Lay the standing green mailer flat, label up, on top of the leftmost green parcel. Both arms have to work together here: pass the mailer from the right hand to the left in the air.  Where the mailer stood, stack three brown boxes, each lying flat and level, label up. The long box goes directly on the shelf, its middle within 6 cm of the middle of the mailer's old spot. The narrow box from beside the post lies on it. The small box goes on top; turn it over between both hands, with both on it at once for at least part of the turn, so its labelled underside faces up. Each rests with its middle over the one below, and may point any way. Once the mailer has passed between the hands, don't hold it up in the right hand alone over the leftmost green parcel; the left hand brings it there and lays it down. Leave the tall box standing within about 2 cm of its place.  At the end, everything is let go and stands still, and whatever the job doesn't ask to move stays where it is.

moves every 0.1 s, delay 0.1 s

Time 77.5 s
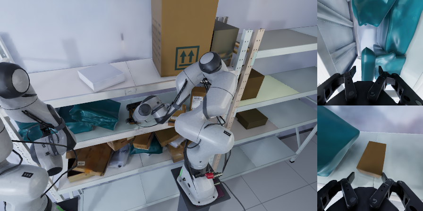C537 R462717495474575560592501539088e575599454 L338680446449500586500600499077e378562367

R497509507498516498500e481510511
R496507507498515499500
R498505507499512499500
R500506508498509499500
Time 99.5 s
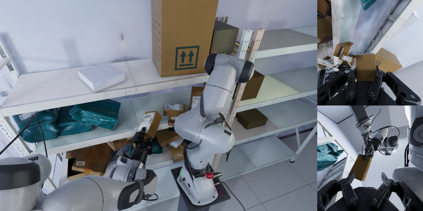C537 R523675427418458462555457428088e585589442 L490666420524480595451413495057e430591289

R511500502503504504500 L525509550499503513490
R512500502503504503500e503505502 L525510551499503513490
R512500502503504503500e504505502 L525510550499503513490
R512500501503503503500 L525511550499503513490
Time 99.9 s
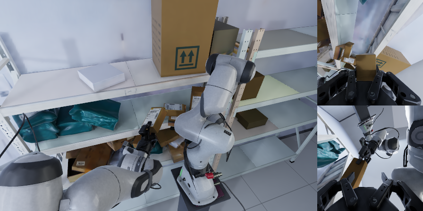C537 R526675428417458464553460425088e586589442 L497668433528483594460408495057e438596295

R511500501503503503500 L525513550499503513490e529529526
R511500501504503503500 L525514549499503512490e528530528
R511500501504504503500 L525515549499504512490
R509500500503503503500 L525516549499504512490
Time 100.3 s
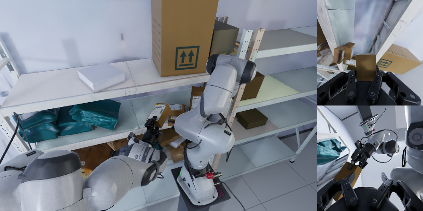C537 R528675429416458466550462422088e587589441 L503670446532486594469405496057e446602303

R507500499502502502500 L524517549499505512490
R505500499 L524516550499505511490
R503500498 L523516550498505510490
R503500498 L523516550498505510490
